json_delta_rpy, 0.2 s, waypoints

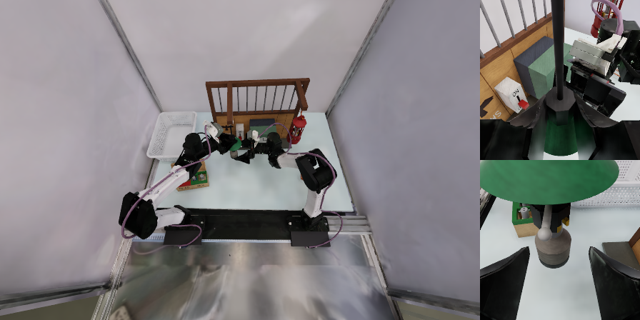R 323 45 180, 2 100 -1, 100 -2 3, 70. L 318 60 300, 58 -82 0, -82 -58 0, 29. Camera -180 7 961, 50 2 -86, 1 -100 -2

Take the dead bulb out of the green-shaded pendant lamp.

{"right": {"position": {"x": -2.9, "y": 13.6, "z": -8.1}, "rotation": {"roll": -0.5, "pitch": 1.4, "yaw": 0.0}}, "left": {"position": {"x": -0.1, "y": -0.1, "z": 0.0}, "rotation": {"roll": -0.1, "pitch": 0.1, "yaw": 0.0}, "grip": 0.00}}
